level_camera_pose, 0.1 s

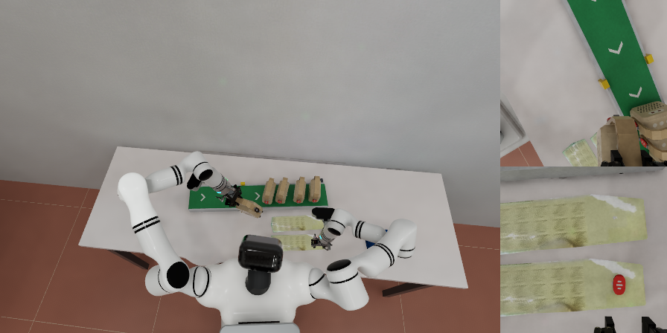R 285 1326 333, 0 100 1, 100 0 -4, 35. L -71 1093 459, 29 96 6, 44 -18 88, 22. Camera 1398, -2 87 49, 100 2 0
R571832333500600501600500496035 L482773365529596506544482588022

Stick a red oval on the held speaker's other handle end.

R572833334500600501600500496035 L482773365529596505544482588000
